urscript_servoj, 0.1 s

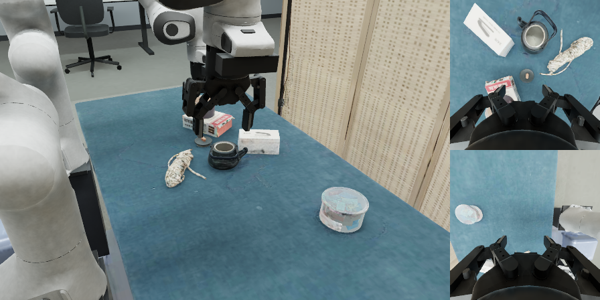R joints 1 -40 -1 -154 1 111 44, 320 -245 288, -6 3 -100, -100 -2 6, 85. L joints 2 -3 -8 -149 1 147 18, 438 203 132, 2 2 -100, -95 -33 -2, 85. Camera 105 -772 580, 33 80 -51, 93 -38 1
servoj([0.0194, -0.6898, -0.0166, -2.6907, 0.0174, 1.9437, 0.7680]) # right
rq_move(0) # right
servoj([0.0351, -0.0543, -0.1434, -2.6024, 0.0215, 2.5658, 0.3226]) # left
rq_move(0) # left

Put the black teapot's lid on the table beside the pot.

servoj([0.0324, -0.0794, -0.1470, -2.6112, -0.0176, 2.5321, 0.3743]) # left
